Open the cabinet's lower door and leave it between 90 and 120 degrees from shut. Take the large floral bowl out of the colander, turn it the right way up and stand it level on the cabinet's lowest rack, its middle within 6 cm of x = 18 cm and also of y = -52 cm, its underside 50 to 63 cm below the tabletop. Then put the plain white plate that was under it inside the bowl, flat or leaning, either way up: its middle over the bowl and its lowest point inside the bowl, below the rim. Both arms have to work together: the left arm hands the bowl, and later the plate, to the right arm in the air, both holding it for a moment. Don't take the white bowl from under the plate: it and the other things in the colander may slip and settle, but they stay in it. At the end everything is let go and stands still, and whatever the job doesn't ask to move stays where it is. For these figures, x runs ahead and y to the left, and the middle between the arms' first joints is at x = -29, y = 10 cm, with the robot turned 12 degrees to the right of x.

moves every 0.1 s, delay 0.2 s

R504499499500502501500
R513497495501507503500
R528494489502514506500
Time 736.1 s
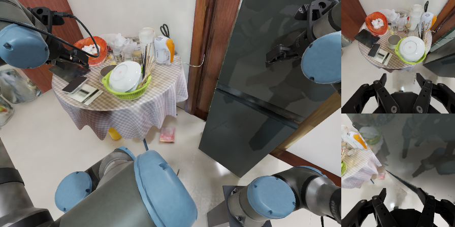C551 R597587370502587550600500496088 L412592374503588548600498497087

R541490481503521510500
R552487473504528512500
R557483465506533514500
R560481458508536515500
R559480450509537516500
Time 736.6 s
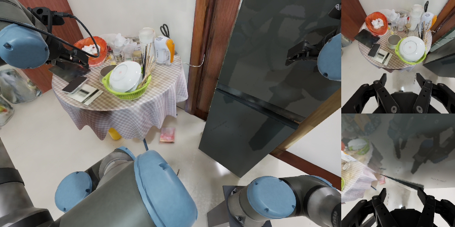C551 R613583362506585552594513468088 L412592374503588548600498497087

R556478445510538515500
R550477442511538514500
R542477441512537513500
R534479443512533512500
R526481448511529510500
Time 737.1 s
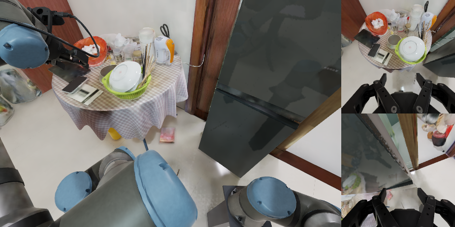C551 R638574339519580557554540426088 L412592374503588548600498497087

R519484456510524507500
R512487466508519505500
R507491479505512503500
R503496491502505502500
R501498498
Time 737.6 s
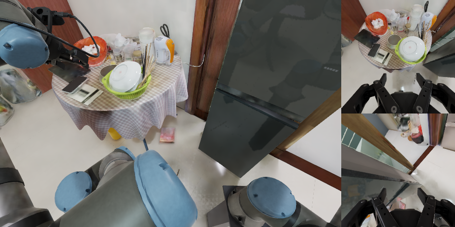C551 R648567318532574558516557419088 L412592374503588548600498497087

hold
hold
hold
R502506504499500502500
R507522517498501509500
R513547533497502519500
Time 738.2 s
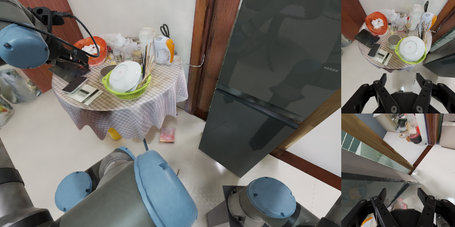C551 R649566317533574558513558419088 L412592374503588548600498497087

R517573546496504528500
R518593550494506536500
R514607549493509541500
R508615543492511545500
R500615534492513545500
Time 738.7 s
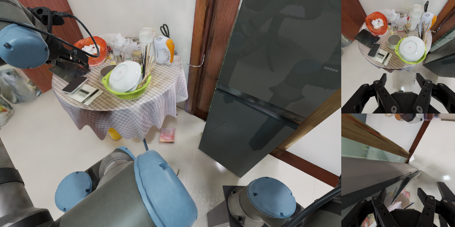C551 R655594334505585552488552416088 L412592374503588548600498497087

R494609525491514545500
R489597517491515541500
R487581510492514535500
R488561505493512527500
R492537502496507517500
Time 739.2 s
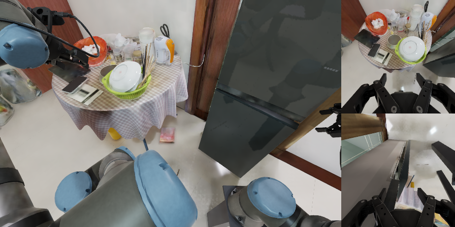C551 R653643347457578545444516419088 L412592374503588548600498497087

R496516501498503508500
R499504500
hold
hold
hold
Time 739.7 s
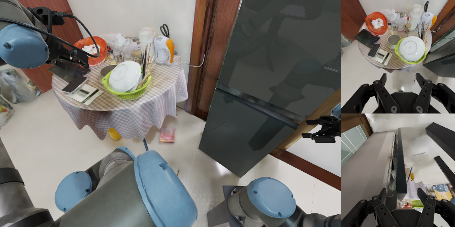C551 R651656348446571545436500423088 L412592374503588548600498497087

R497505502500500500480 L500500500500500500466
R494510505500500500480 L500500500500500500466
R492512506499500500480 L500500500500500500467
R492512506499500500475 L500500500500500500483
R492512506500500500480
R491513507500500500480
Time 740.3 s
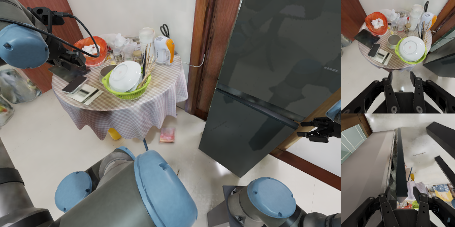C551 R649658350446571545436500423068 L412592374503588548600498497056

R493511506500501501493
R491510503
R488509499500503500500
R485508498500503500500
R490504498
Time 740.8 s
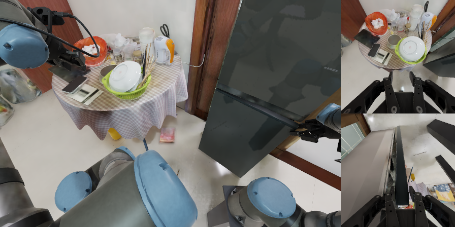C551 R645664352446571546435499424047 L412592374503588548600498497053

R492502495500502500500
R491500492500504499500
R489499489500505499500
R489499489500505500500
R489499488500505500500
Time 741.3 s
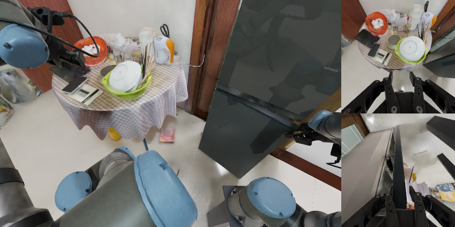C551 R641666350448571548432500427048 L412592374503588548600498497053

R491499491500504500500
R491499492499504499500
R490499493498504498500
R487499491498504498500
R486499491498504498500
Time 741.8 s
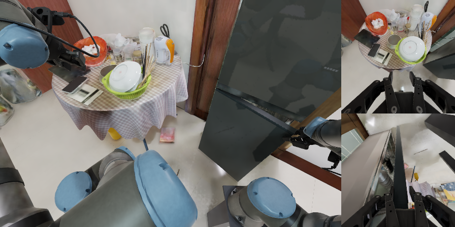C551 R637666345452571551427499432048 L412592374503588548600498497053

R486499490498505498500
R490499493499504498500
R490499494498504498500
R489499495496503497500
R485499493495505496500
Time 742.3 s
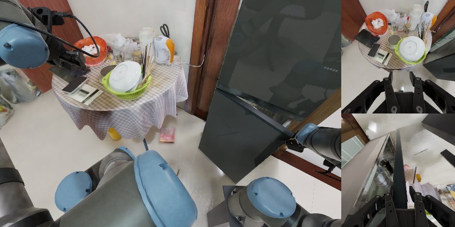C551 R631665341458574552422500438048 L412592374503588548600498497053

R485499493495504496500
R485499493495505497500
R489498495496503497500
R489499496496504497500
R488499496496504497500
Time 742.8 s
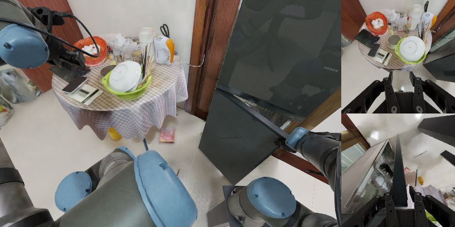C551 R624665338466580549418499443048 L412592374503588548600498497053

R485499495495505497500
R485499494494505496500
R484499494494505496500
R488499496496503497500
R488499497496503498500
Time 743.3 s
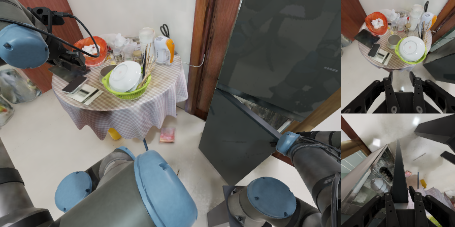C551 R619665336473585545414500449048 L412592374503588548600498497053

R487499497495504498500
R484499496494505497500
R484499496494505497500
R484499496494505497500
R488499497495504497500
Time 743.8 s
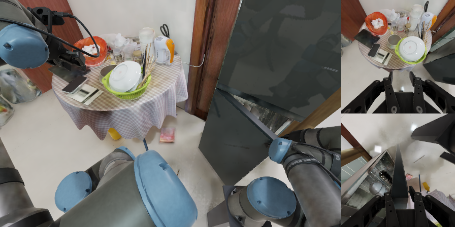C551 R612664334480590539411499455048 L412592374503588548600498497053

R489499497495503497500
R487499498495504498500
R484498499494505498500
R484498500494505498500
R484498500494504497500
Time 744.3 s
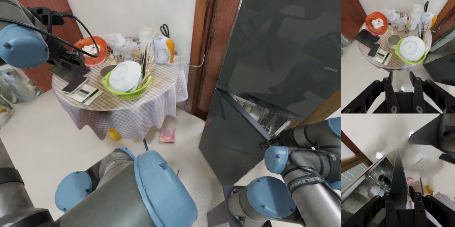C551 R606664333486594532408499461048 L412592374503588548600498497053

R488498500496503498500
R488498500496504498500
R488498500495505498500
R484497501493505498500
R484497501493505498500
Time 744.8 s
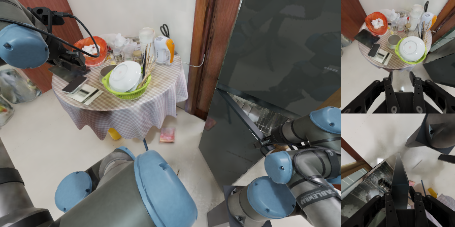C551 R601664332490596525406499466048 L412592374503588548600498497053

R483498501493505498500
R488499501496503498500
R488498501496503499500
R488498502495504499500
R484498502493506498500
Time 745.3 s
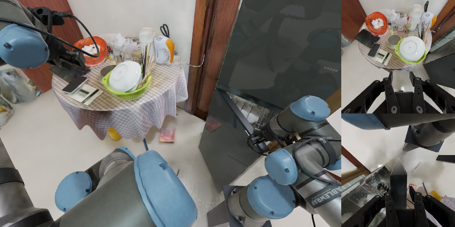C551 R593663333496599515403500474048 L412592374503588548600498497053

R484498502493505498500
R483498502493505498500
R489498502495503499500
R489499502497504500500
R488499501498504500500
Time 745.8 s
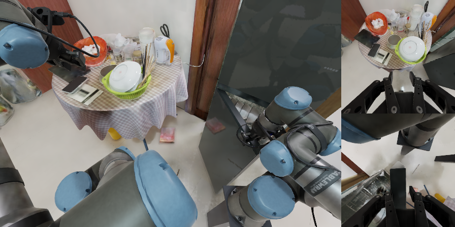C551 R587662333499600505402500481048 L412592374503588548600498497053

R483499501497506500500
R483499501497505499500
R483499501497506500500
R488499501499504500500
R488500501499504500500
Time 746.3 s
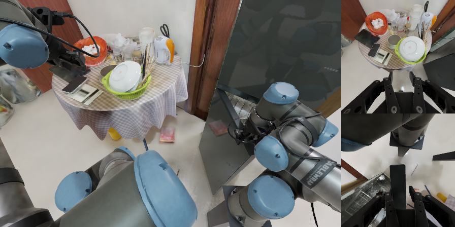C551 R580662334500600501401500489048 L412592374503588548600498497053

R487500502500504500500
R483500502500505500500
R483499502500506500500
R483499502500506500500
R488499502500505500500
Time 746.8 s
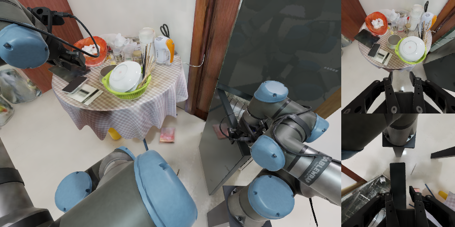C551 R575662334500600500400500495048 L412592374503588548600498497053

R487499503501504500500
R486500503500504500500
R483500504500505500500
R483499503500506500500
R483499503501506500500
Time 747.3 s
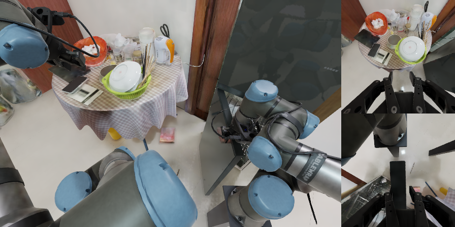C551 R568662335500600499400500504048 L412592374503588548600498497053

R487499503501505500500
R488500504500504500500
R487499505500505500500
R484500505500506500500
R483499505500506501500
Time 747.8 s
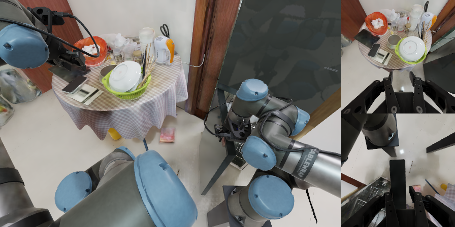C551 R562662336500600500401500512048 L412592374503588548600498497053

R483499505500506500500
R487499504500504500500
R488500504500504500500
R487500506500505501500
R484499507500506500500
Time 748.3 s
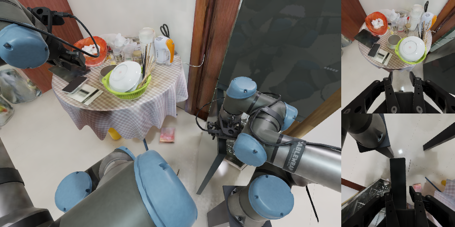C551 R555662338500600499402500521048 L412592374503588548600498497053

R483499507501506500500
R484499506501506500500
R488500505500504501500
R489499506500504500500
R488500507500505500500
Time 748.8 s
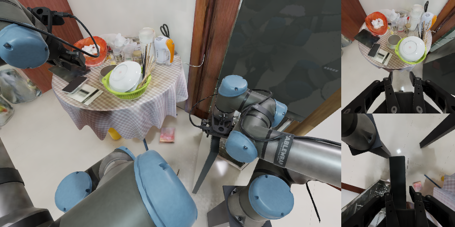C551 R548662341500600500404500530048 L412592374503588548600498497053

R485499508501507500500
R484499508500506500500
R484499508500506500500
R488499507500504500500
R489500506500504501500
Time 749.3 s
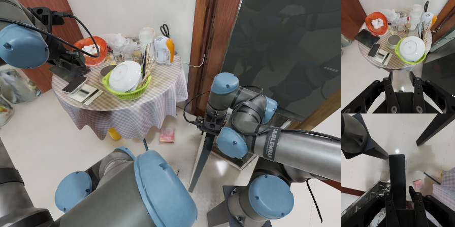C551 R543662344500600500407500537048 L412592374503588548600498497053

R488499507500505500500
R485500508500506500500
R485499509500506500500
R485500508500506500500
R488499506500505500500
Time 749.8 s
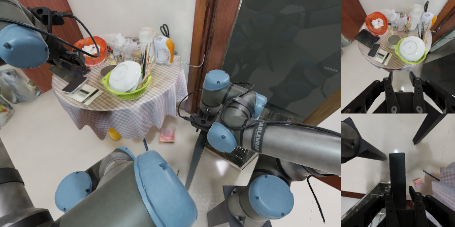C551 R537662347500600499411501545048 L412592374503588548600498497053

R488500506501505500500
R488499508501505501500
R485499510501506500500
R486499509500506500500
R485500509500506500500
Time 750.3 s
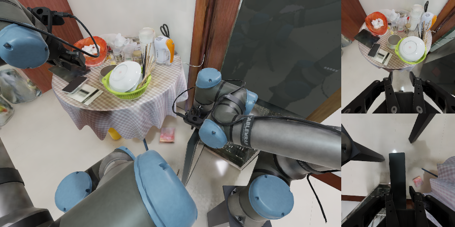C551 R531662350500600500415500552048 L412592374503588548600498497053

R489500507500505501500
R489499508500505500500
R489499509500505500500
R487499511500506500500
R487500511500506500500
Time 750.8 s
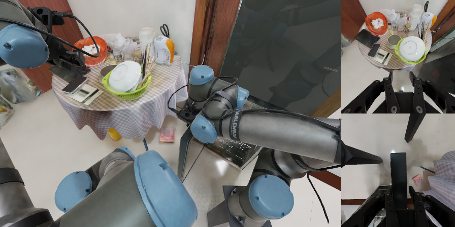C551 R526662354500600500420500559048 L412592374503588548600498497053

R487500510500506500500
R490500508500505500500
R490499508500505501500
R490499510500505501500
R487499512501506500500
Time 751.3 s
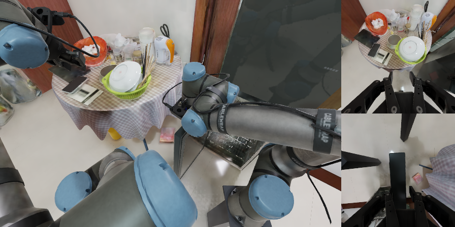C551 R521662358500600499425501566048 L412592374503588548600498497053

R488500512501506500500
R488500512500506500500
R491500509500505500500
R491499510500505500500
R491499510500505500500
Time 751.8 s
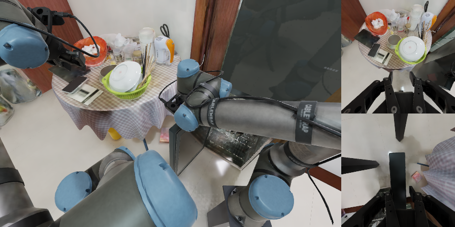C551 R516662363500600500431500573048 L412592374503588548600498497053

R489499513500506500500
R489500513500506500500
R489500513500507500500
R492500510500505500500
R493499510500505500500
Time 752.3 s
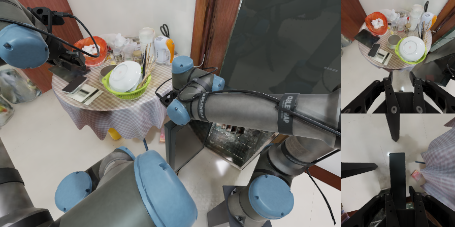C551 R511662368500600500438500578048 L412592374503588548600498497053

R493500511500505500500
R491500514500506500500
R490500514500506500500
R490499514500506500500
R493500510500505500500
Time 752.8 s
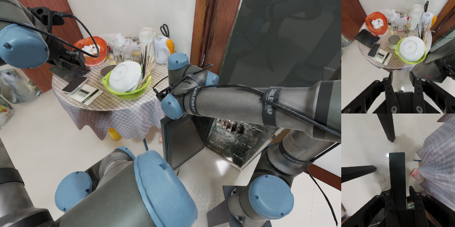C551 R508662373500600499445501583048 L412592374503588548600498497053

R494500511500505500500
R494500512500505500500
R492499515500506500500
R492499514500506500500
R493499512500505500500
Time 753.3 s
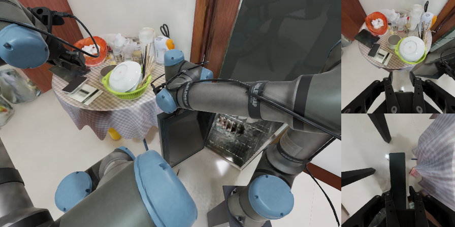C551 R504662379500600499452501588048 L412592374503588548600498497053

R497495506
R500491500
R501492499
R499491500501500501507
R499491500501499501507
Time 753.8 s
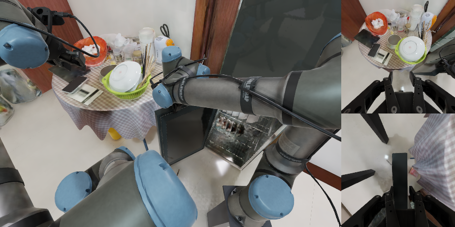C551 R503660382500600499457501590048 L412592374503588548600498497053

R499489500501499500507
R500490500
R499491500
R500492500
R499492500
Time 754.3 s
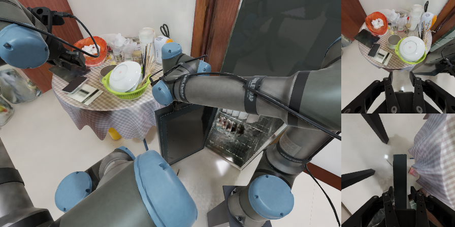C551 R503657382500600500456500590055 L412592374503588548600498497053

R499493500
R499493500500500501505
R500494500500500501505
R500494500500500501505
R500495500
